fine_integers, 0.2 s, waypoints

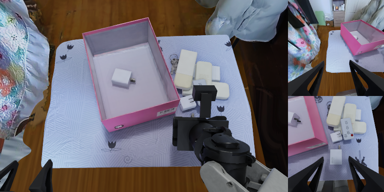R 429 -160 73, 51 -10 -85, -18 -98 1, 68. L 378 196 150, 87 -14 -47, -15 -99 0, 68. Base. Camera 320 -25 551, 39 -5 -92, -16 -99 -1
42905,-15994,7342,29609,-2588,8289,6840,37834,19594,14980,26170,-1983,15742,6758,0,0,0

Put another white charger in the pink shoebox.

42955,-16131,6806,29521,-2518,8353,6966,37834,19594,14980,26170,-1983,15742,6956,-7,1,0
